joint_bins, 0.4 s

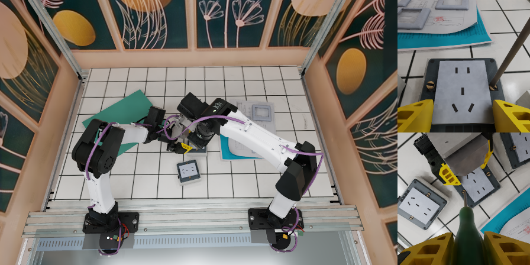R joints 53 98 95 -71 5 -4, 250 -28 192, 25 16 -96, 79 -60 11, 26. L joints -24 113 56 2 58 50, 305 11 49, -8 -90 -43, -100 9 1, 51. Camera -142 -20 933, 49 -1 -87, -2 -100 0

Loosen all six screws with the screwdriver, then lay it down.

128 128 128 128 127 128 0 128 129 128 129 128 128 124
